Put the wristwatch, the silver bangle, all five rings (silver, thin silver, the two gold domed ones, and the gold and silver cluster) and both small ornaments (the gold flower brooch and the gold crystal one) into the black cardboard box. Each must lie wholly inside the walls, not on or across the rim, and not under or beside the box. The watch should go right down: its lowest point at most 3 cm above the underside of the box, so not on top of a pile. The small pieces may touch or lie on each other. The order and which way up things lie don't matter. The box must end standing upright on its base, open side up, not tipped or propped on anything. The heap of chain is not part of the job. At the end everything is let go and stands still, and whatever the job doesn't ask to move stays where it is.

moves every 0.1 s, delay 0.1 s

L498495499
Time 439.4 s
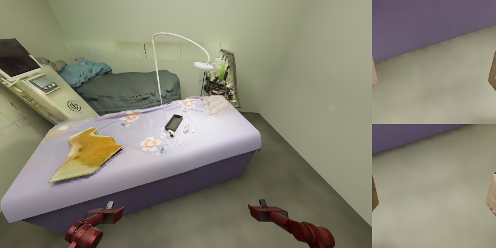C541 R603713310498585553600502499074e608643200 L401717306500587549600500500074e396643200 E500540

R499502497 L496488500500499500500
R499502497 L492476498499497500500
R499502498 L488467496499497500500
L484456495499496500500
L482447493498494500500
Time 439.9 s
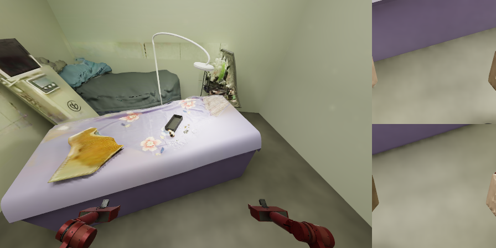C541 R603713310498585553600502499074e608643201 L397706305498588548600500503074e394643199 E500540

L481444493498494499500
L481443493498495499500
L480442493498495500500
L480442494498494500500
L481443494498494500500
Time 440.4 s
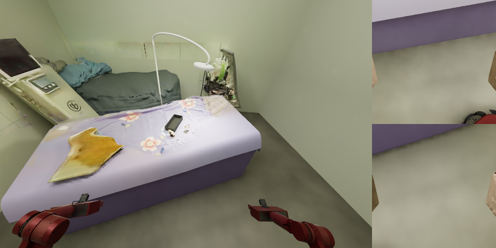C541 R603713310498585553600502499074e608643201 L387677300494590543599500514074e389642205 E500540

L481443494498495500500
L484452495499496500500
L487460496500496500500
L491473497
L494482499500499500500
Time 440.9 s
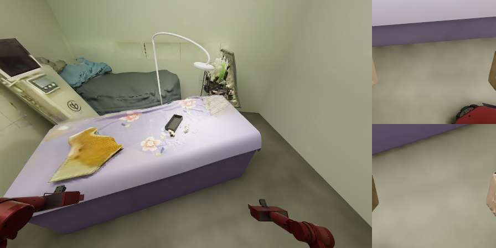C541 R603713310498585553600502499074e608643201 L379653297491591540597500523074e385640221 E500540

L497491499e503499511
L499496500e504500505
hold
hold
hold
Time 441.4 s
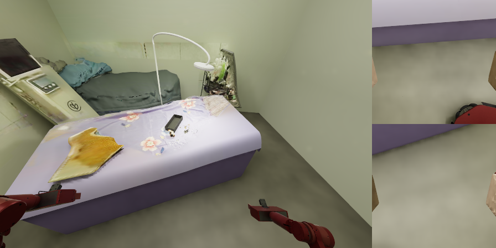C541 R603713310498585553600502499074e608643201 L378650297491592539597500523074e385639225 E500540

B505502495
B509504490
B514505486
B517507485
B518507483
B518507482
B518507482
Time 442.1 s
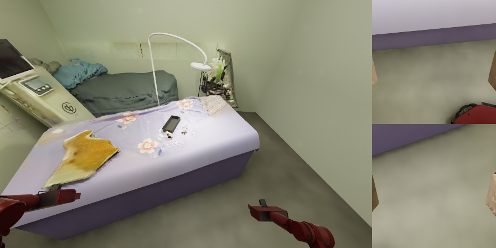C541 R603711311500585553600502497074e605641201 L378648303492592539598500521074e382637231 E500540

B518507483
B518507483
B518507483
B518507482
B517507482
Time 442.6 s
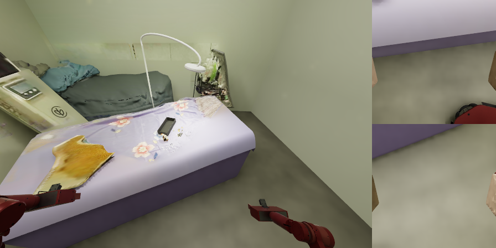C540 R602710312499585553600502499074e606640202 L377647300491592539597500523074e383636228 E500540

B517507482
B517507483
B518507483
B518507483
B518507483
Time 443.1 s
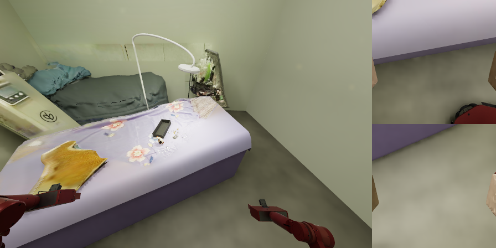C540 R603710316499585553600502498074e606640206 L378647305492592539598500522074e383636233 E500540

B518507482
B518507482
B518507482
B517507483
B517508483
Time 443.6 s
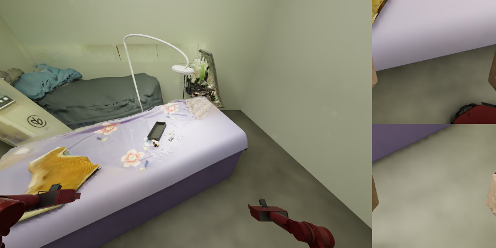C542 R601714310499585553600502497074e604644201 L376650302492592539598500521074e381640230 E500540

B517508482
B518508482
B518507482
B518507483
B518507483
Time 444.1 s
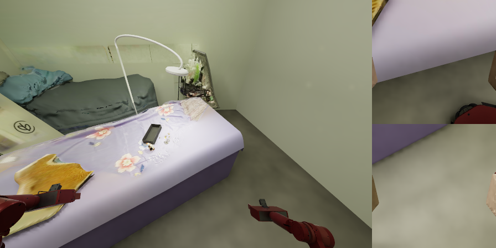C540 R603708309499585553600502498074e606638200 L378644298491592539597500522074e384634226 E500540

B517507483
B517507483
B517507482
B518507482
B518507482
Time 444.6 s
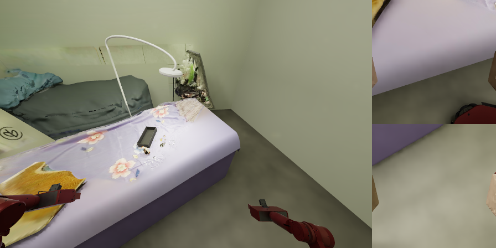C541 R603715311499585553600502499074e607645202 L378652299491592539597500523074e384641227 E500540

B518507483
B518507483
B517507483
B517508483
B517508482
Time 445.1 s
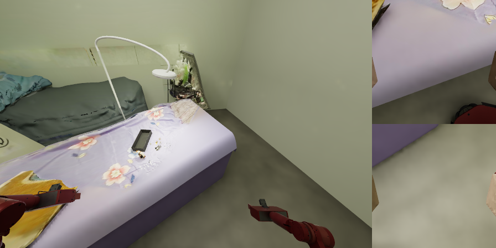C540 R598708315499585553600502498074e601638205 L374645305492592539598500522074e379634233 E500540

B518508482
B518507483
B518507483
B518507483
B517507483
